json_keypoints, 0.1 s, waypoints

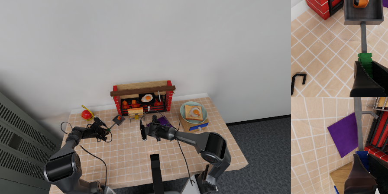R 294 -72 150, 50 -15 -85, 86 11 49, 18. L 325 254 105, 39 -47 -79, -73 -68 5, 18. Camera -121 14 939, 65 -4 -76, -10 -99 -3
{"right": {"points": [233.4, -54.7, 252.1, 277.3, -74.3, 140.5, 310.1, -70.2, 159.2]}, "left": {"points": [277.7, 310.8, 200.3, 310.9, 241.4, 106.4, 338.6, 267.4, 104.6]}}

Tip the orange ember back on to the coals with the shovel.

{"right": {"points": [255.9, -163.2, 273.4, 344.8, -197.1, 199.7, 354.3, -180.8, 206.3]}, "left": {"points": [252.6, 211.8, 225.3, 307.6, 170.1, 126.6, 315.3, 188.5, 125.2]}}
